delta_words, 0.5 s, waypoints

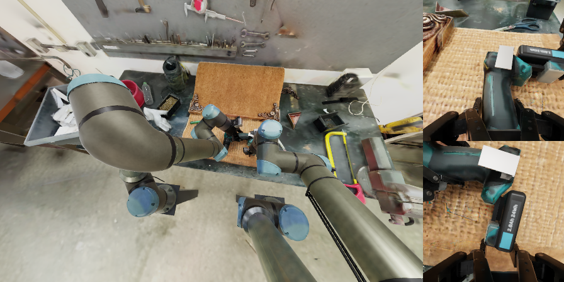R 214 692 190, 8 100 -2, 100 -8 -4, 38. L 155 709 319, 62 78 -7, -10 -2 -100, 52. Camera 765, -5 92 38, 100 5 0

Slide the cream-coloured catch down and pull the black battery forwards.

R left 6 near 20 tipaway 0 close 38 L away 1 tipaway 0 close 40
